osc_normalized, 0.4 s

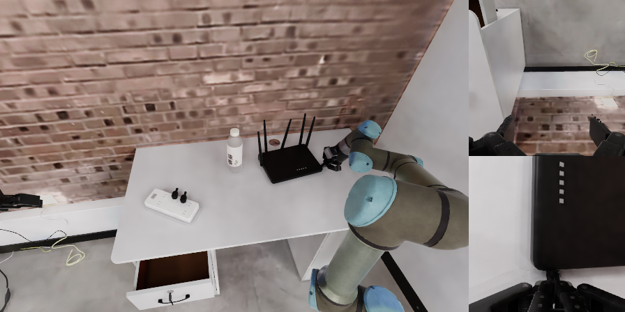R 589 -567 15, 34 19 -92, 92 13 37, 1. L 376 529 241, 48 -2 -88, 2 100 -1, 88. Camera -117 -16 817, 72 -12 -69, -16 -99 0

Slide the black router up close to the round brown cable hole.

[-0.018, 0.029, 0.003, 0.011, -0.007, -0.037, 1.00, 0.000, 0.000, 0.000, 0.000, 0.000, 0.000, -1.00]
